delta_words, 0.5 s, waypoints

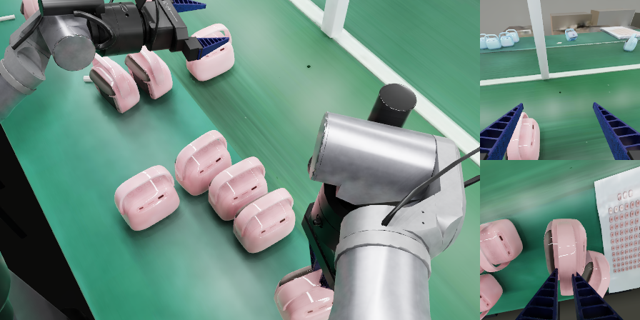R 115 629 219, 0 100 0, 33 0 -94, 20. L -53 587 709, 86 23 45, 45 3 -89, 103. Camera 819, 0 83 55, 100 0 0

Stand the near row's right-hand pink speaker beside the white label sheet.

R right 24 down 43 near 14 tipaway 0 close 20
